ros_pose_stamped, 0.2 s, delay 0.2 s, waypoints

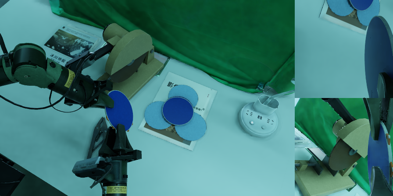R 255 -90 247, 85 52 6, 40 -71 58, 25. L 300 -38 275, 30 -48 -82, 41 -71 57, 3. Camera 106 -265 829, 41 23 -88, 50 -87 1
right_pose: {position: {x: 0.2552, y: -0.0895, z: 0.2470}, orientation: {x: 0.570, y: 0.380, z: 0.728, w: 0.025}}
right_gripper: {position: 0.0247}
left_pose: {position: {x: 0.2999, y: -0.0376, z: 0.2753}, orientation: {x: 0.921, y: 0.249, z: 0.088, w: 0.287}}
left_gripper: {position: 0.0029}

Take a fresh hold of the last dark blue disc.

right_pose: {position: {x: 0.2284, y: -0.1072, z: 0.2390}, orientation: {x: 0.578, y: 0.384, z: 0.720, w: 0.029}}
right_gripper: {position: 0.0265}
left_pose: {position: {x: 0.3003, y: -0.0368, z: 0.2765}, orientation: {x: 0.947, y: 0.103, z: 0.138, w: 0.271}}
left_gripper: {position: 0.0000}
